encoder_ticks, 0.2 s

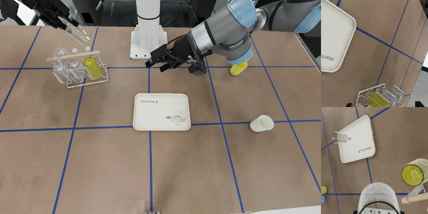R joints 41 -110 136 -35 126 97, 269 -307 323, 9 63 -77, -24 -74 -63, 62. L joints -43 -127 -95 -145 -131 -114, 463 16 300, 2 -75 -66, 36 -61 71, 88. Camera 807 4 704, -41 7 -91, 6 100 5
2520,796,3595,1650,3478,3153,62,1558,605,969,404,562,754,88

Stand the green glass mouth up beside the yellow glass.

2569,904,3479,1891,3523,3262,21,1595,601,975,216,621,717,87
